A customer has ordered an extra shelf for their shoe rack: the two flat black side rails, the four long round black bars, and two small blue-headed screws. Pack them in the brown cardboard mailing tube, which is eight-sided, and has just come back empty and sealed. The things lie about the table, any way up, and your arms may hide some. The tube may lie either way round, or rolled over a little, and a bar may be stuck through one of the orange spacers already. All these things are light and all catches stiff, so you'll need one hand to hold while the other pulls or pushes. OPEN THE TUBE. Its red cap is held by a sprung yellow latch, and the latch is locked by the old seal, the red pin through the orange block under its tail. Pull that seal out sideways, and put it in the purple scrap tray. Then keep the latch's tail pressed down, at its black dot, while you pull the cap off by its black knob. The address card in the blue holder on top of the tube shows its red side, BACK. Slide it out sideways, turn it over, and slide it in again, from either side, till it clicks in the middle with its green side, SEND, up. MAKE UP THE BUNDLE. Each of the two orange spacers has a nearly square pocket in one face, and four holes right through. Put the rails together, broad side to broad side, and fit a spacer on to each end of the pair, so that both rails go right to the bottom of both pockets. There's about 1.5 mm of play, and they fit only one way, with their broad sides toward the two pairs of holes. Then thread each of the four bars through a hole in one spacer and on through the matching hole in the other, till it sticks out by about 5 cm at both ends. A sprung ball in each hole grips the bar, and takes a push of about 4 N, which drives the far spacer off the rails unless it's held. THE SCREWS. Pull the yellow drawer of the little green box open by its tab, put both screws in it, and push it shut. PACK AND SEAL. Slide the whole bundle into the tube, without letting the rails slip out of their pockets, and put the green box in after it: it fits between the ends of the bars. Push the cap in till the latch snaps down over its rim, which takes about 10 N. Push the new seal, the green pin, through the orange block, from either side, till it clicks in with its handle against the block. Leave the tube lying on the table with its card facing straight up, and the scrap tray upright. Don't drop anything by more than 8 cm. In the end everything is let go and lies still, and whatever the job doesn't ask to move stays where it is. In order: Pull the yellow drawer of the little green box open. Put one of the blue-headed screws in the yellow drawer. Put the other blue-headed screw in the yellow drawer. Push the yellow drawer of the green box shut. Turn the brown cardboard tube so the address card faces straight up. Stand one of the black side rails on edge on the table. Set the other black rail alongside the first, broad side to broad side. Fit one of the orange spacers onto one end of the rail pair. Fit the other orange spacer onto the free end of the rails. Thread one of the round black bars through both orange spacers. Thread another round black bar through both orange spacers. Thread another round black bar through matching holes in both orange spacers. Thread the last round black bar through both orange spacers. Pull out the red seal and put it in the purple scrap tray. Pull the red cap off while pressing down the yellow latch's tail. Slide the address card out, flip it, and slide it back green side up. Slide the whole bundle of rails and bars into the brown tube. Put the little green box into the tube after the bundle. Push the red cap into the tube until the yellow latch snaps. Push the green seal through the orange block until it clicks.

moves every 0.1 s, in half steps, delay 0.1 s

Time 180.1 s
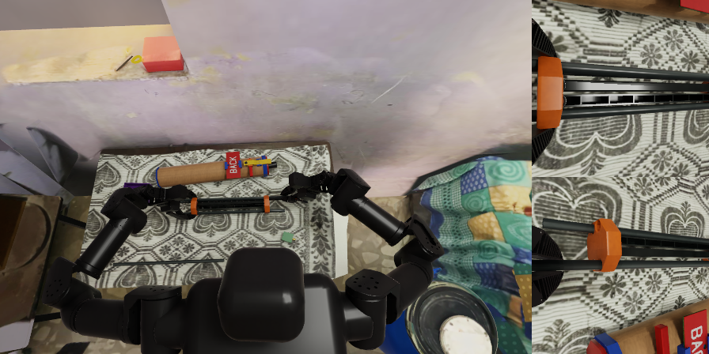C569 R515773334437578497496501600012e608713272 L428778324553585502503501400068e373703242

R488500500
R490500499
R488500498
R484500500
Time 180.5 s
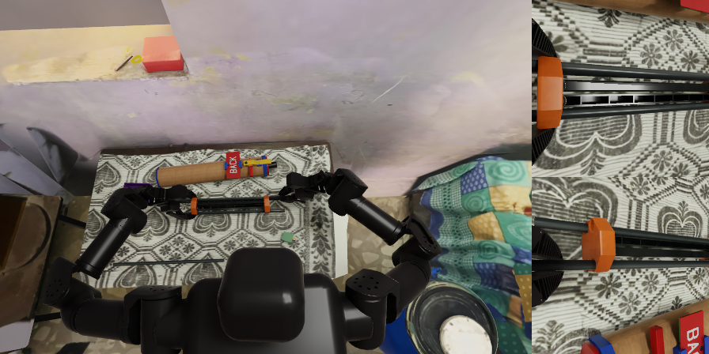C569 R513773334437578497496501600012e607714272 L428778324553585502503501400068e373703242

R488498498
R490498499
R486500498
R484498500
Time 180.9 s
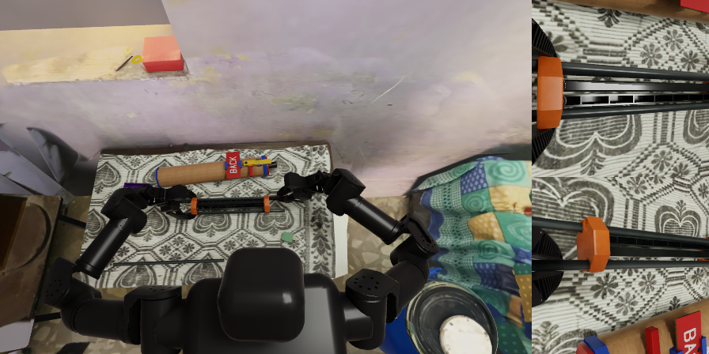C569 R511773334437578497496501600012e606714273 L428778324553585502503501400068e373703242

R488498498
R494500499500500500514
R496500499500500500511
R498500500500500500508
